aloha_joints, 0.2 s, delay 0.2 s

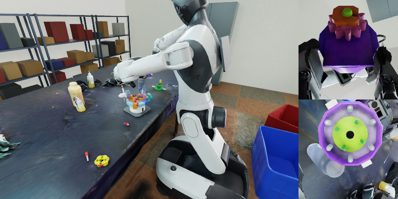R joints 53 -46 -64 -100 -79 -20 -43, 417 -143 298, 2 71 -71, 50 61 62, 120. L joints 11 -64 1 -67 -112 43 -40, 432 -66 261, -19 -95 -27, 89 -28 35, 65. Camera -279 985 684, 46 -75 -47, -85 -53 0
[0.199, -1.115, 0.026, -1.175, -1.953, 0.748, -0.694, 0.54, 0.916, -0.798, -1.111, -1.738, -1.374, -0.355, -0.743, 1.00]

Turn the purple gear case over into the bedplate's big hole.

[0.195, -1.120, 0.022, -1.175, -1.951, 0.748, -0.689, 0.20, 0.916, -0.798, -1.111, -1.738, -1.374, -0.355, -0.743, 1.00]
